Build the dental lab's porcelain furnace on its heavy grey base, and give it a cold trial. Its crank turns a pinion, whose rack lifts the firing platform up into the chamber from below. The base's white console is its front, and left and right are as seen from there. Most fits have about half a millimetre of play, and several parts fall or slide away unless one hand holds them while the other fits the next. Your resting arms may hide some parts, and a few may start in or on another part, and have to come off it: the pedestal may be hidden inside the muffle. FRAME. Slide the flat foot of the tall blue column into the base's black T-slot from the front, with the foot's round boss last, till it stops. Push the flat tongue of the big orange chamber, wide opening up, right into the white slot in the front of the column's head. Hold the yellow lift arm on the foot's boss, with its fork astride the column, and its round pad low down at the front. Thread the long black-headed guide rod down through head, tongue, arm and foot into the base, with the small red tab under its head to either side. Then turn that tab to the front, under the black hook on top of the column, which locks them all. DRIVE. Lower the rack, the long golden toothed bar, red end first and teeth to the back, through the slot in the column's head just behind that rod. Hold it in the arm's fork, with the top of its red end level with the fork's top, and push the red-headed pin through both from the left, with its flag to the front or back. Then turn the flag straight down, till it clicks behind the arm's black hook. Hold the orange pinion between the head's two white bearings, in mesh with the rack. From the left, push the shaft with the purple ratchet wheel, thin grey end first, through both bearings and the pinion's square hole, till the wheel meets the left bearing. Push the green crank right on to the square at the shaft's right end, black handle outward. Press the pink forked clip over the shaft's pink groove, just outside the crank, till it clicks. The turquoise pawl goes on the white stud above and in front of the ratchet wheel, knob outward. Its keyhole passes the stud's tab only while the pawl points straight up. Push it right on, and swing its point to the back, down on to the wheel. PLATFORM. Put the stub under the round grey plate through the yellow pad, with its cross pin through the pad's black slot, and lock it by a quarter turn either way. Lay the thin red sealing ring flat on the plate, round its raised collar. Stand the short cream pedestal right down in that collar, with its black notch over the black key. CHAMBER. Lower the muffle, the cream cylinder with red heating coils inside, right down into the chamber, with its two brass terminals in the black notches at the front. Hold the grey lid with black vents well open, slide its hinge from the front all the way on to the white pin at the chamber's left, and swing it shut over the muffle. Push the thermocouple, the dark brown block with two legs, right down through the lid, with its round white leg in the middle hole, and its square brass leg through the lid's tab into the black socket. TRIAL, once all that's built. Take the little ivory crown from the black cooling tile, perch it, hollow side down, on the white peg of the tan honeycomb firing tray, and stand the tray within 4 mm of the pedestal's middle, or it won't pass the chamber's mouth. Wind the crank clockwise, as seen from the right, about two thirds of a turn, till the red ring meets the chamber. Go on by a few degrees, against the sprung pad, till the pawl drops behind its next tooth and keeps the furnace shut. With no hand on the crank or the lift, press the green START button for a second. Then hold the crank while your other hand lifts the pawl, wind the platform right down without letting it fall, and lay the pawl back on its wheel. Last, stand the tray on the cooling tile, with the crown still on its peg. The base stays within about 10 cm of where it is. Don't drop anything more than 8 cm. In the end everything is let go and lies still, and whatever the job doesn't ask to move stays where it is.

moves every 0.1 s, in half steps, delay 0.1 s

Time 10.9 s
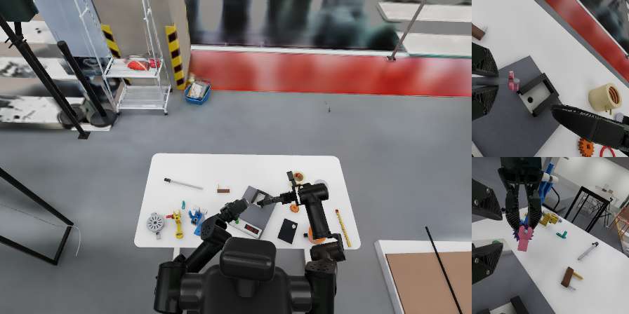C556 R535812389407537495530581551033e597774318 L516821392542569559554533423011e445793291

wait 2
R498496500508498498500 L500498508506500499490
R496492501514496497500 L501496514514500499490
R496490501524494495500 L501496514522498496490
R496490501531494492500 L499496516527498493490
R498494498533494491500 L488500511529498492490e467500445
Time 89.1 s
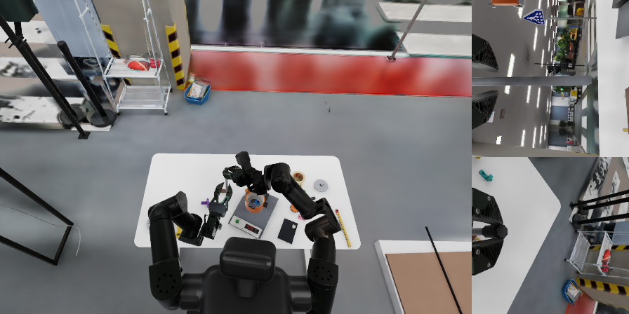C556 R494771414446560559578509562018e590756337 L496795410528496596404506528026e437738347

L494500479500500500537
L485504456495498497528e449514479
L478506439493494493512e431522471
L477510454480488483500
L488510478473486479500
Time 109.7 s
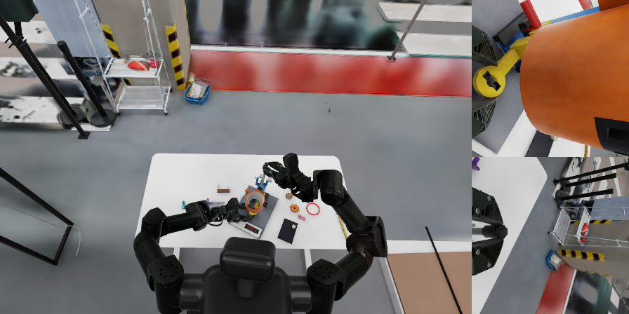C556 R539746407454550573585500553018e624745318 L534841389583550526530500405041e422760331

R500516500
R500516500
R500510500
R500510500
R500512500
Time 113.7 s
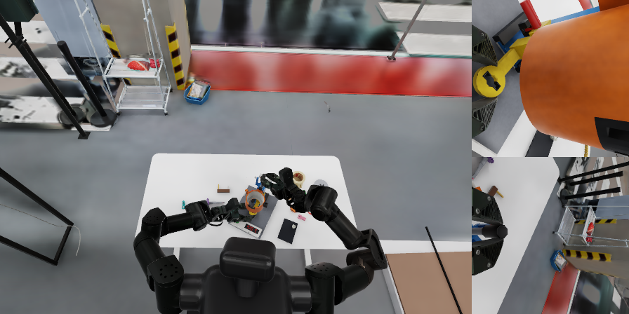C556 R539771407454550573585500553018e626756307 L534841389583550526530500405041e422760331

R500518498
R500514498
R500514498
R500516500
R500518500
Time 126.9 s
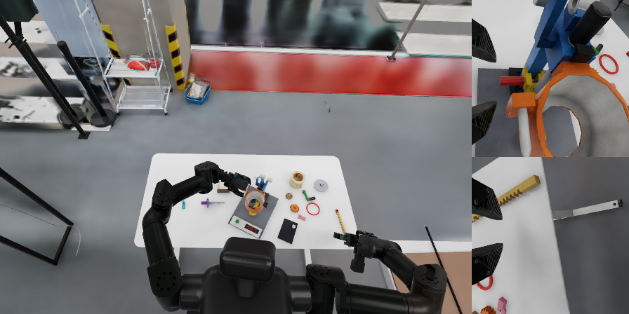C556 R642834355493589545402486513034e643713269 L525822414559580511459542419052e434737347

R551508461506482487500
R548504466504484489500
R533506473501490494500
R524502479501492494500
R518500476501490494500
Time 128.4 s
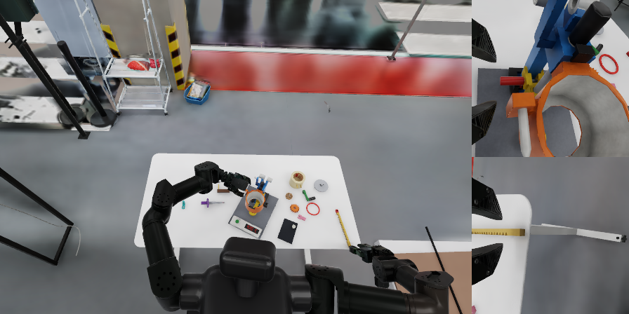C556 R658835343494586550401501487034e642707265 L525822414559580511459542419052e434737347

R503502495
R501502496
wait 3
R500516508 L506508501498500500477
R497532517 L513516504496500501477
R492546524 L521524502496500501482
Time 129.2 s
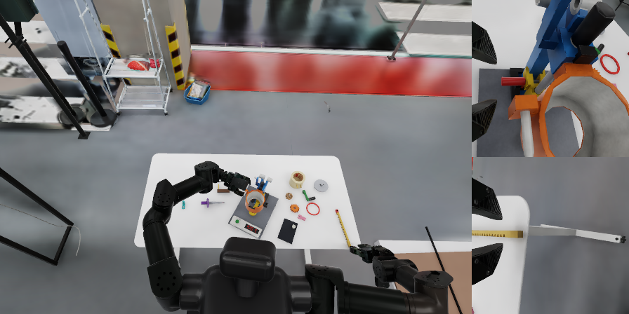C556 R658837343494586550401501487034e643709266 L525823415559580511459541419042e436737347

R493546526 L521524502496498501493
R492540524 L518520500
R494532520 L516516501498500500500
R496522513 L512512500
R499512506 L512512500
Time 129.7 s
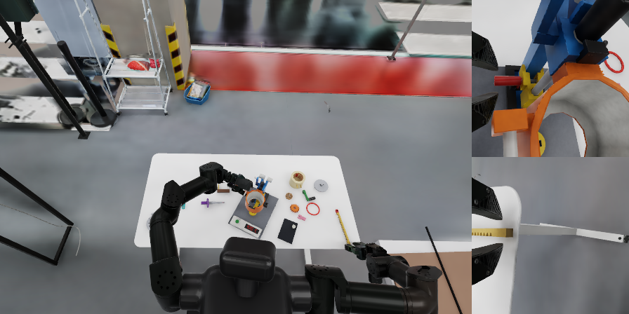C556 R657846349494586550401500487034e644717271 L529828415558581509458539418030e442740348

R500504502 L512514500
L512514500
L513512502
L511512502
L512512500
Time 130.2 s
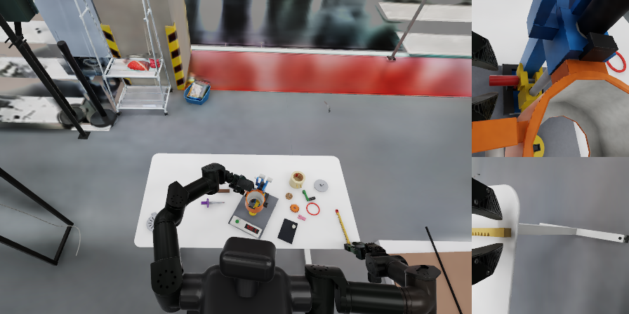C556 R657847349494586550401500487034e644718272 L531831416557581509458539418030e446742348

L510510500
L508506500
L504502501
hold
hold
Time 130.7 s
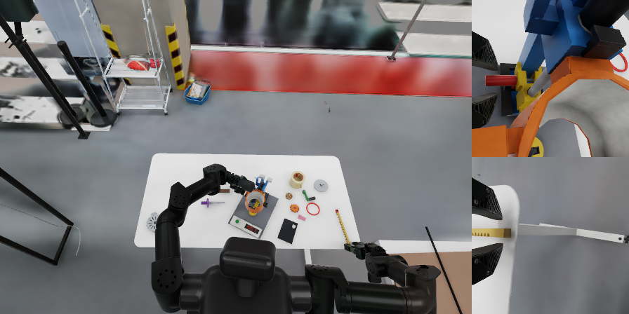C556 R657847349494586550401501487034e644718272 L532833416557581509458538418030e448744348

L504500499
hold
hold
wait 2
R500500500500502500467 L500500500500500500469
R500500500500502500467 L500500500500500500469
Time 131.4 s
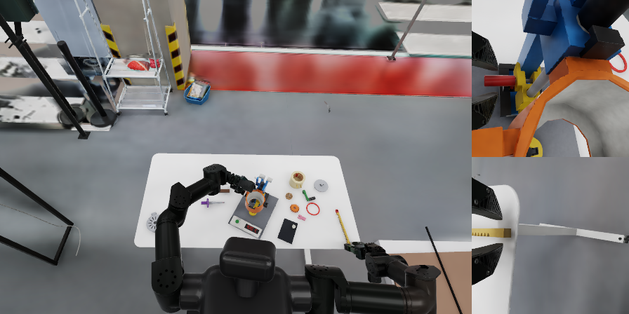C556 R657847349494586550401501487029e644718272 L533833416558581509458539418026e448744347

R498500498498500500476 L500500500500500500478
R500500498498500500489 L500500500500500500486
R500500500500500500489 L500500500500500500486
R500500500500500500489 L500500500500500500486
hold
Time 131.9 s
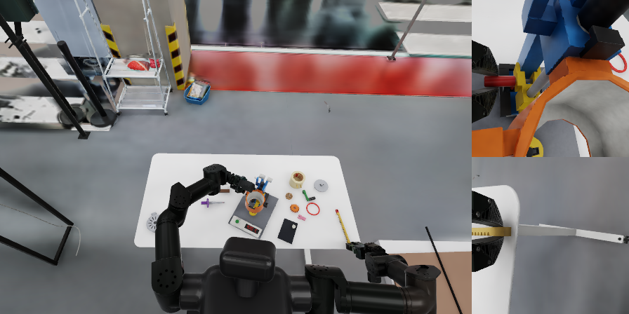C556 R657847349494587550401501488012e644718272 L533833416558581509458539418014e448744347

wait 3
L500500500504500499490
L500500500507500496490
L500500500513500493490
L500500500518500490490
L500498500522500488490
L500498500526500487490
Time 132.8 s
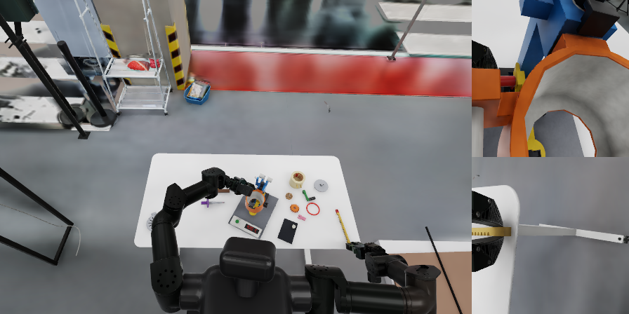C556 R657847349494587550401501488012e644718272 L533833416562576518461550423014e442744346

L500500498528500486490
L500500498527498484490
L498500498526498485490
L498500500528500486490
L500498500528500486490e480530480
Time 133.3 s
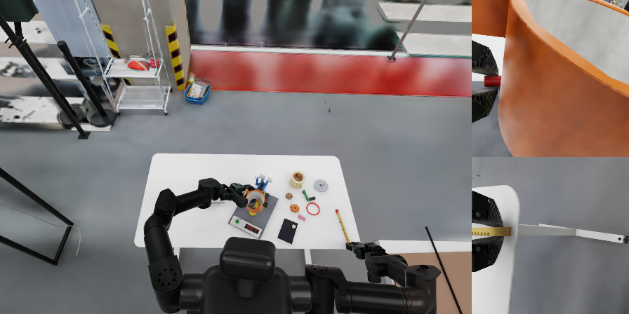C556 R657847349494587550401501488012e644718272 L533832416571560536469573438014e434748343

L500498498526500487490e482534479
L500500498526498485490
L500500498527498484490
L500500498527500484490
L500500498528500486490
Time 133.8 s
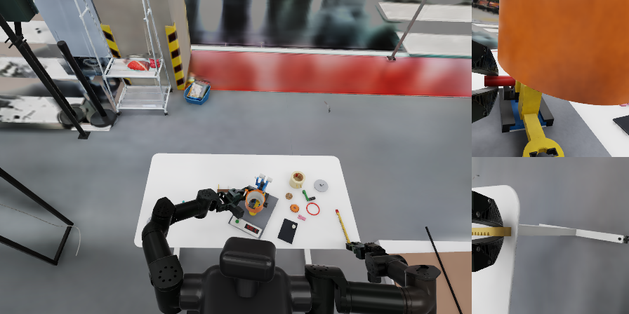C556 R657847349494587550401501488012e644718272 L533832417578540549480589459014e431755338

L500500500528500486490
L500502498526500487490
L500502498526500487490
L500502498528500486490
L500502498515500491490
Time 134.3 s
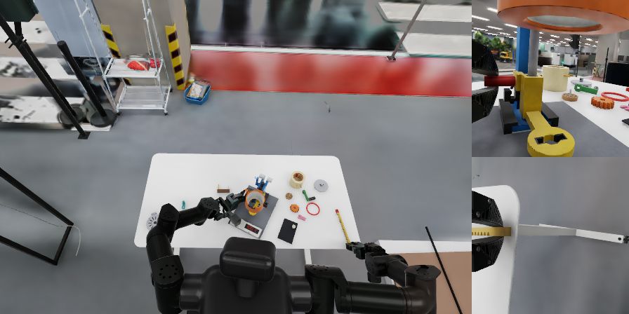C556 R657847349494587550401501488012e644718272 L534831417581518555491598481014e434762335

L500504498
hold
hold
hold
L495498503
L491498506
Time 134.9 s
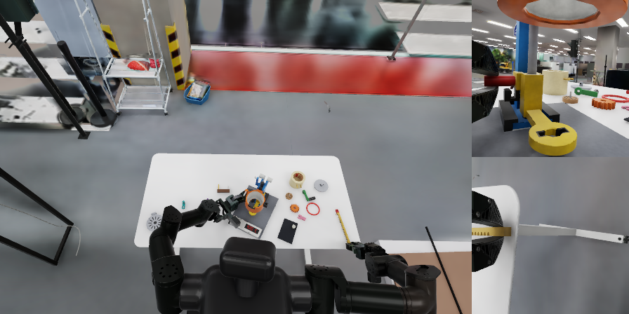C556 R657847349494587550401501488012e644718272 L533831417582512556495599487014e437764335

L487500507
L485498507
L489498506
L487498509
L485498509
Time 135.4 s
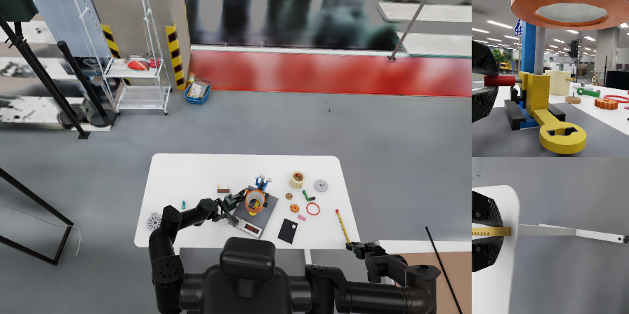C556 R657847349494587550401501488012e644718272 L531831418582512556495599487014e437764335

L485498509
L485498507
L485498507
L485498509
L484498509
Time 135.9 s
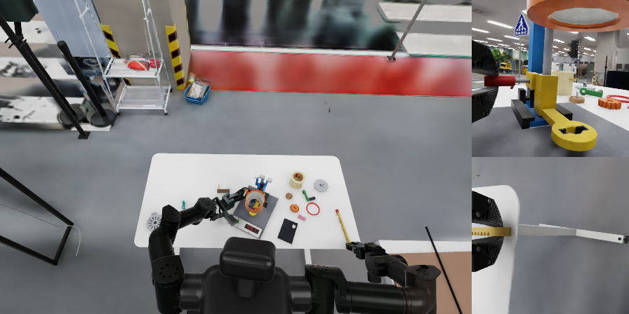C556 R657847349494587550401501488012e644718272 L529831419582512556495599487014e437764335

L484498509
L485498507
L485498509
L485498509
L489498506
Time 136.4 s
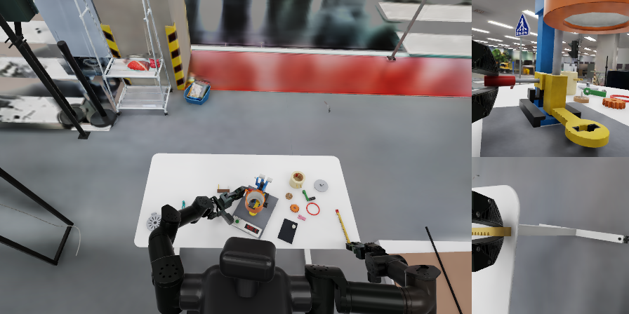C556 R657847349494587550401501488012e644718272 L525831421582512556495599487015e437764335

L491500504
L489500504
L491500506
L496498503
hold
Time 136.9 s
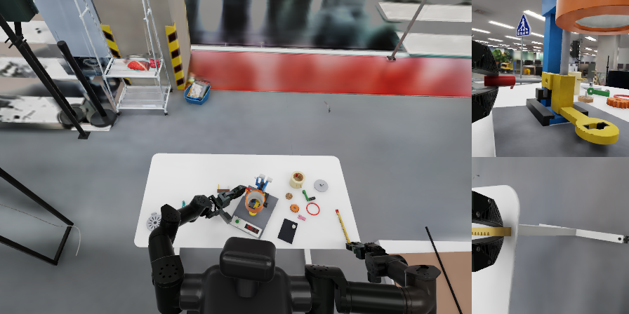C556 R657847349494587550401501488012e644718272 L523831422582512556495599487015e437763335

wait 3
R500490500
R500478500
R491454508501506504490
R482434520504510507490
R464442534504518511490
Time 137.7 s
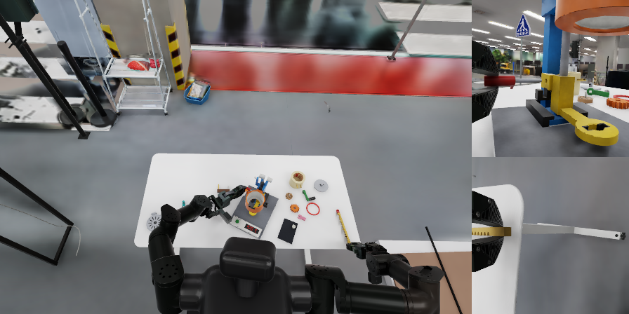C556 R655842348494587548400498490012e644715270 L523831422582511556495599487015e437763335

R448460537503526518490
R457478529503516514490
R460482524501514514490
R448482527500522518490
R452482528501516514490
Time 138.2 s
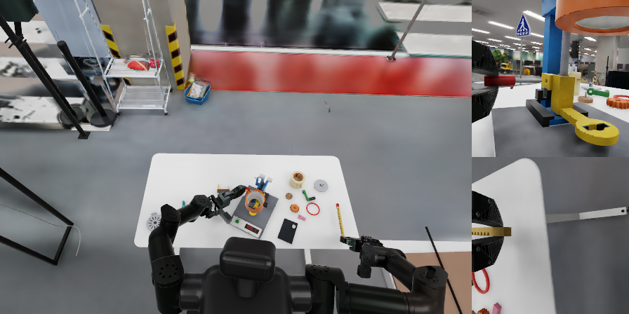C556 R645835354491586550402485509012e643711268 L523831422582511556495599487015e437763335

R450482524501514514490
R440482526500518518490
R444482525499514516490
R444480525497512517490
R438478525496516519490
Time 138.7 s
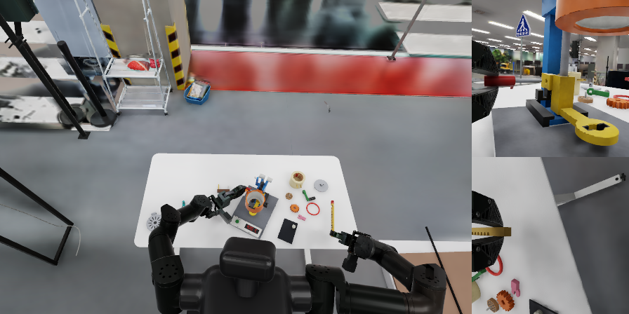C556 R631832358486586549407472524012e643712269 L523831422582511556495599487015e437763335

R440478526498514519490
R440476524497512517490
R436474525496514519490
R434472527498512519490
R438470528495512517490
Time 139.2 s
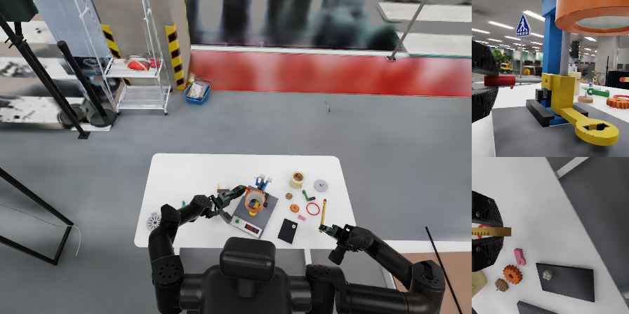C556 R615827362478586547417458538012e644714270 L523831422582511556495599487015e437763335

R436466529496514519490
R435464531496512519490
R430456540494516522490
R421442554493520526490
R423434564493522528490
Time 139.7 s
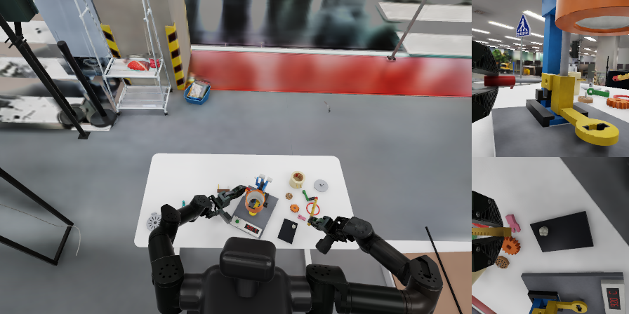C556 R599819369469584544433448552012e644717274 L523831422582511556495599487015e437763335

R432430568493522526490
R443428570491522524490
R447428574491524524490
R455428572491524524490
R456428568489522525490
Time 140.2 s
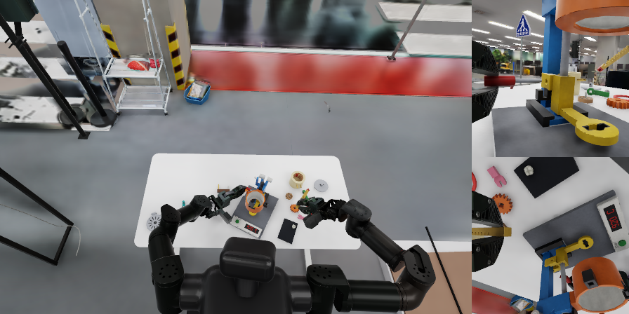C556 R584803385459581543459442570012e643723282 L523831422582511556495599487015e437763335

R457426563487520525490
R453424560487520527490
R450420555485518527490
R449416551485516527490
R447408549487516527490e481530551
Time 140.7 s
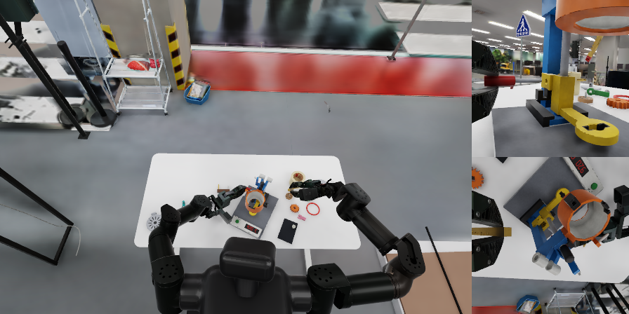C556 R572785398448576539486448584012e641728294 L523831422582511556495599487015e437763335

R444406546485516529490e478532553
R441410540486516531490
R445410539487516529490
R447402539490516531490
R450402534490516531490
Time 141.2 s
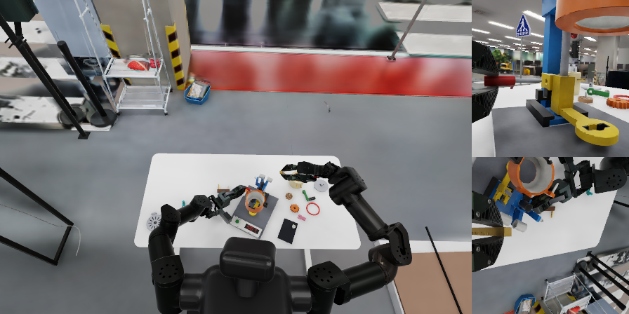C556 R559763409436566538512460591012e635733306 L523831422582511556495599487015e437763335

R454408527487518529490
R456410523487518527490
R460416514485518527490
R460422506483516526490
R464436495480516524490e472506536
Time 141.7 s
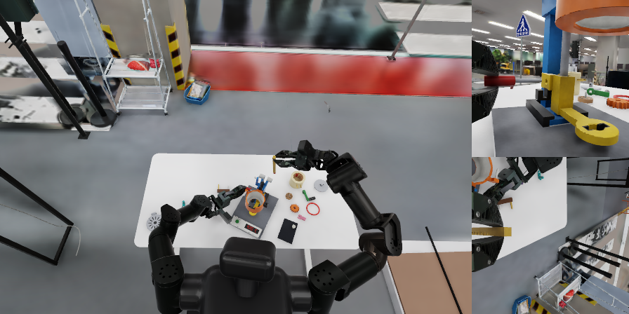C556 R548743414427555541536479591012e630732316 L523831422582511556495599487015e437763335

R465444487478516523490e470510536
R475480487485510515490
R486506493493502507490
R497522495495502503490
R497518495
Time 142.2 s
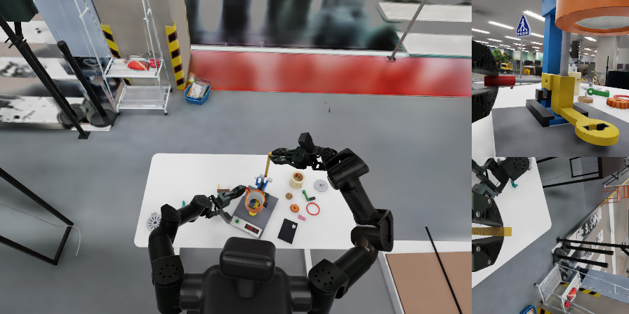C556 R543736412424550541546496589012e626734322 L523831422582511556495599487015e437763335

R497514495496502503490
R499514496
R499514496496502501490
R499514496
R500506498
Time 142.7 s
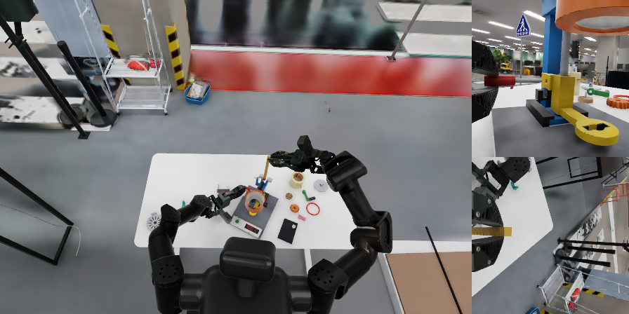C556 R542740411424550541547500588012e626736321 L523831422582511556495599487015e437763335

hold
hold
hold
R500504500
R500510498
R500516498
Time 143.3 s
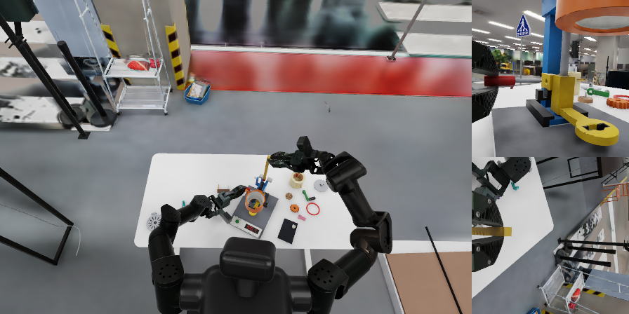C556 R542741411424550541547500588012e626737320 L523831422582511556495599487015e437763335

R502516500500500502490
R502516500
R504514499
R502512500
R502514500
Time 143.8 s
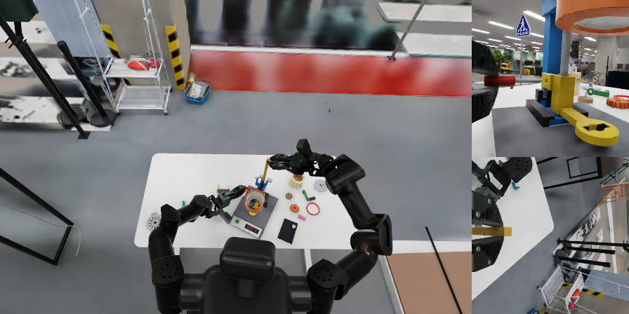C556 R542744410423549541547500588012e626739319 L523831422582511556495599487015e437763335

R502518498
R502516498
R500514500
R500512500
R500512500
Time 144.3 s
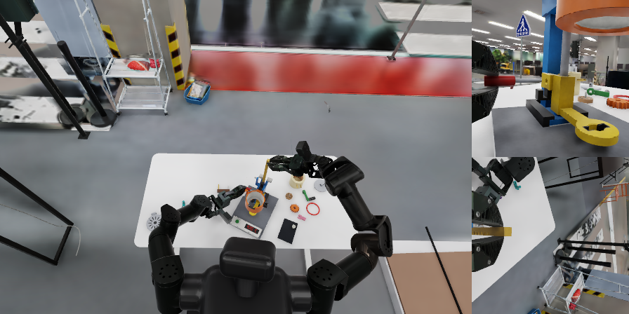C556 R542748411423549541547500588012e627740317 L523831422582511556495599487015e437763335

R500516500
R500518498
R502520498
R500520498
R500518500
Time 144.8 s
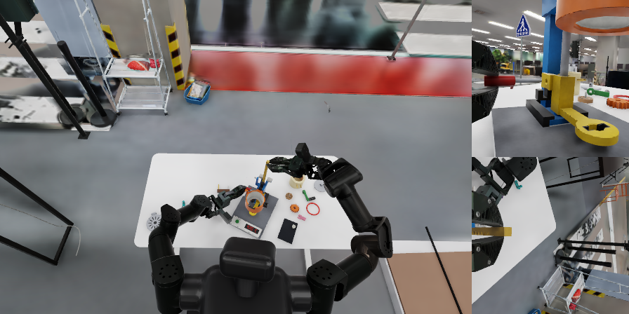C556 R542751411423549541547500588012e627742316 L523831422582511556495599487015e437763335

R500518498
R502518498
R500520498
R500520500
R500516500
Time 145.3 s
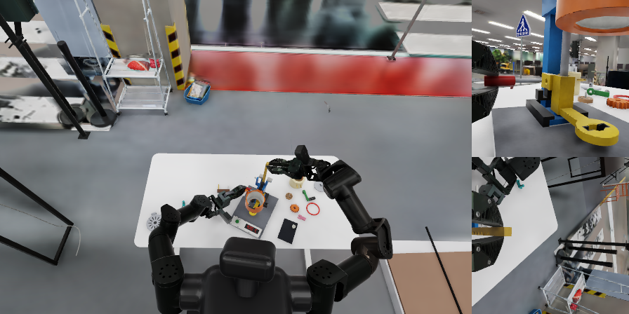C556 R542754411423549541547500588012e627743315 L523831422582511556495599487015e437763335

R502516498
R502520498
R500520498
R500518498
R500520498
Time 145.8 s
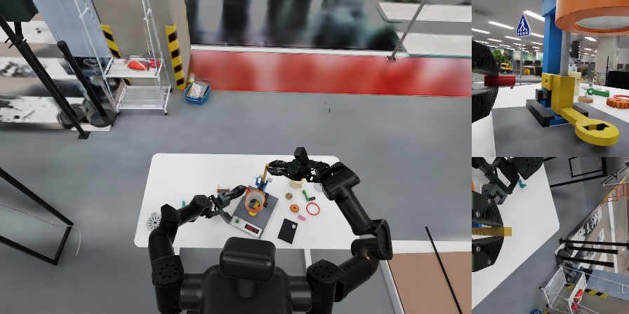C556 R542757411423549541547500588012e628744314 L523831422582511556495599487015e437763335

R500516498
R500516498
R500516500
R500520498
R500520498e495516495
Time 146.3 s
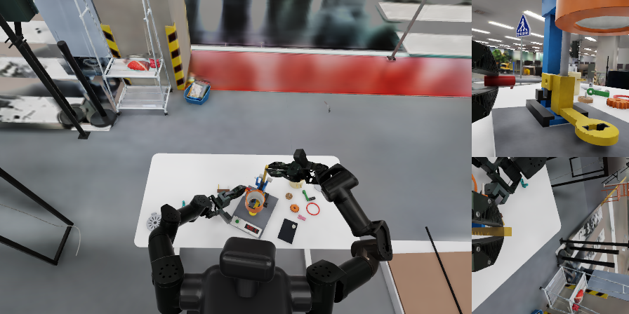C556 R542761411423549541547500588012e628746313 L523831422582511556495599487015e437763335

R500520498e495516495
R498514498
R500512498
R500514500
R500518500
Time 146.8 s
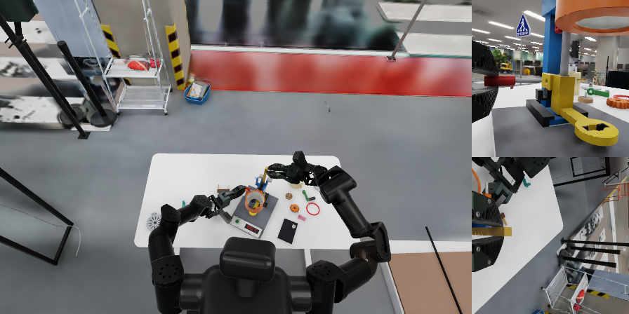C556 R542764411423549541547500588012e627748312 L523831422582511556495599487015e437763335

R500518498
R500520498
R500516498
R500516498
R500518500
